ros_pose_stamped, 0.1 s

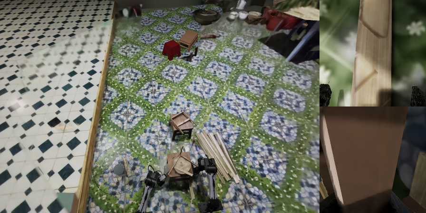R 328 -232 103, -11 77 -63, -9 -64 -76, 35. L 334 72 40, 27 -53 -80, -89 -46 0, 79. Camera -8 147 1897, 59 -9 -81, -14 -99 0
right_pose: {position: {x: 0.3279, y: -0.2320, z: 0.1030}, orientation: {x: -0.904, y: 0.017, z: 0.071, w: 0.422}}
right_gripper: {position: 0.0348}
left_pose: {position: {x: 0.3338, y: 0.0717, z: 0.0400}, orientation: {x: 0.812, y: -0.491, z: 0.269, w: 0.165}}
left_gripper: {position: 0.0790}

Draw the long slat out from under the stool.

right_pose: {position: {x: 0.3298, y: -0.2192, z: 0.1206}, orientation: {x: -0.875, y: 0.035, z: 0.069, w: 0.478}}
right_gripper: {position: 0.0000}
left_pose: {position: {x: 0.3339, y: 0.0709, z: 0.0280}, orientation: {x: 0.811, y: -0.494, z: 0.266, w: 0.165}}
left_gripper: {position: 0.0802}
